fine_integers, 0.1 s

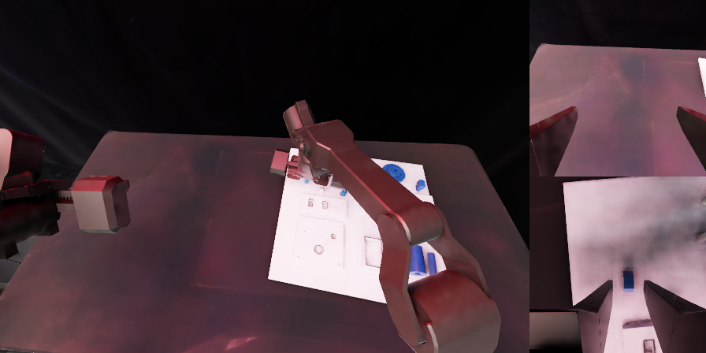R 527 -105 42, 37 -9 -93, -25 -97 0, 27. L 348 246 273, 75 -1 -66, -1 -100 1, 86. Camera 185 -16 545, 56 4 -83, 3 -100 -3
52726,-10508,4223,30173,-3807,5894,2684,34797,24631,27341,28476,-53,12914,8600

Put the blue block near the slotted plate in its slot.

52932,-10512,3772,30158,-3851,5922,2665,34798,24632,27343,28475,-50,12915,8600
